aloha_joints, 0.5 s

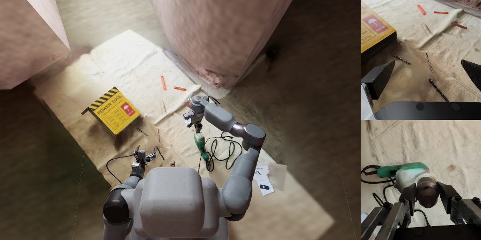R joints -4 64 -52 71 -13 -24 -87, 416 -124 180, -29 -4 -96, 90 35 -28, 35. L joints 115 -75 -29 -124 -10 14 -1, 298 204 232, 81 -12 -57, -13 -99 3, 101. Camera 73 -23 1539, 29 1 -96, -1 -100 -1
[2.016, -1.317, -0.512, -2.166, -0.178, 0.250, -0.012, 1.00, -0.069, 1.112, -0.916, 1.247, -0.221, -0.427, -1.519, 0.35]

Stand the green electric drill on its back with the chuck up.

[2.016, -1.317, -0.512, -2.166, -0.178, 0.250, -0.012, 1.00, -0.038, 1.116, -0.964, 1.246, -0.174, -0.442, -1.498, 0.00]
